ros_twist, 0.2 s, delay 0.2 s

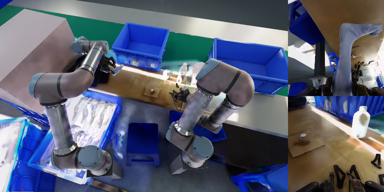R 473 -263 20, 64 45 -62, 57 -82 -1, 24. L 598 193 212, -45 -70 -56, 80 -59 10, 36. Camera -180 22 1066, 53 -3 -85, -7 -100 -1

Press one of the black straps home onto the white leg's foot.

right_twist: {linear: {x: 0.004, y: 0.001, z: -0.009}, angular: {x: 0.00, y: 0.00, z: 0.00}}
right_gripper: {position: 0.024}
left_twist: {linear: {x: 0.000, y: 0.000, z: 0.000}, angular: {x: 0.00, y: 0.00, z: 0.00}}
left_gripper: {position: 0.020}
